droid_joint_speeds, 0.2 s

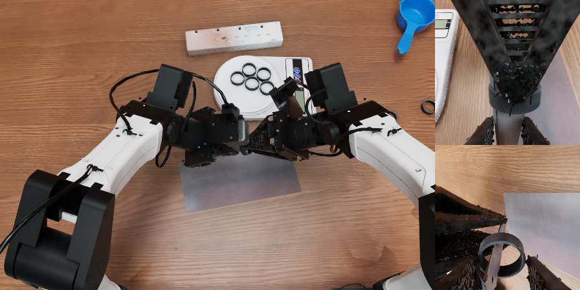R joints 20 96 55 -24 -50 31, 295 -12 112, 1 80 -60, -2 -60 -80, 31. L joints -19 101 59 -29 42 65, 301 25 98, 1 -71 -71, -100 1 -3, 17. Camera 21 46 901, 33 1 -94, -2 -100 -1

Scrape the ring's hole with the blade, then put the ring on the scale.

[0.00, -0.02, -0.03, 0.03, 0.03, 0.02, 1.00, -0.03, 0.01, -0.08, 0.12, -0.01, -0.04, 1.00]
